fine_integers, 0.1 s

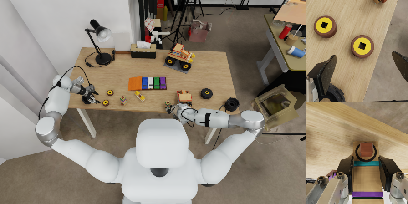R 544 -69 19, 62 35 -70, -49 87 0, 31. L 565 440 88, 19 -47 -86, -93 -37 -1, 76. Camera -171 20 1177, 55 2 -84, 2 -100 -1
54371,-6877,1886,-5965,22898,2496,3118,56479,44016,8844,23018,-15632,6272,7583

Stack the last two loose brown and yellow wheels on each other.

54312,-6900,2414,-5924,22935,2471,1807,56478,44019,8850,23020,-15624,6274,7520
